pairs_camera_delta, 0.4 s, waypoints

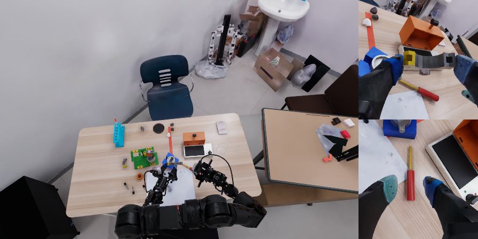R 97 288 1116, -53 -6 85, 48 -85 23, 30. L -45 256 1084, 40 -71 58, 79 -6 -62, 58. Camera 1251, -2 -50 -87

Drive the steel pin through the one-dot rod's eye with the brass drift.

R: position x=+4 y=+16 z=+55 rotation rx=-8.6 ry=-1.4 rz=+1.0 grip=+1 | L: position x=-3 y=-3 z=+1 rotation rx=+10.1 ry=-3.4 rz=+6.4 grip=-41
